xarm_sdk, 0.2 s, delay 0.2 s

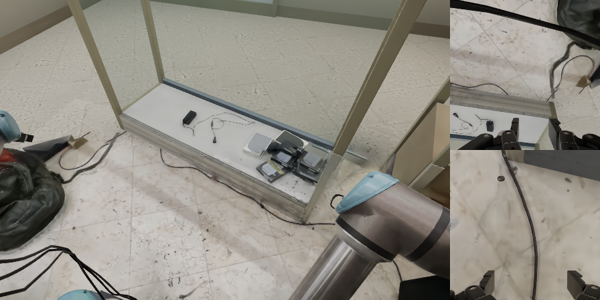R 654 -432 68, 2 1 -100, 100 -1 2, 88. L 350 720 511, 59 -1 -81, 0 100 0, 40. Camera 18 -74 1088, 63 21 -75, 32 -95 0
right.set_servo_cartesian([653.7, -432.5, 68.1, 179.0, -0.4, 89.5])
right.set_gripper_position(850)
left.set_servo_cartesian([350.2, 719.7, 511.5, -179.7, 36.1, 179.9])
left.set_gripper_position(386)

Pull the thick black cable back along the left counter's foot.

right.set_servo_cartesian([651.7, -425.4, 36.3, 180.0, -0.3, 86.2])
left.set_servo_cartesian([350.2, 719.7, 511.6, -179.7, 36.2, 180.0])
left.set_gripper_position(384)
